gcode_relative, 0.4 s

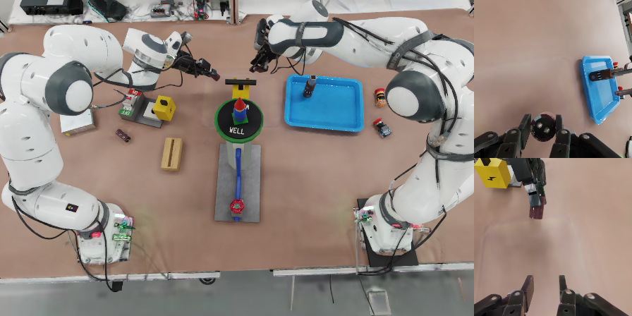R 568 -61 178, 8 53 -84, 99 -16 0, 30. L 573 113 135, 4 -78 -63, -29 -61 74, 29. Camera -194 11 1120, 37 1 -93, -3 -100 -2

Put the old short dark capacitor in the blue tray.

T1 G91 G1 X0.0 Y0.0 Z0.0 A0.0 B0.0 C0.0 S30.3
T2 G91 G1 X-0.8 Y-39.3 Z-8.1 A-2.2 B5.8 C8.5 S0.0
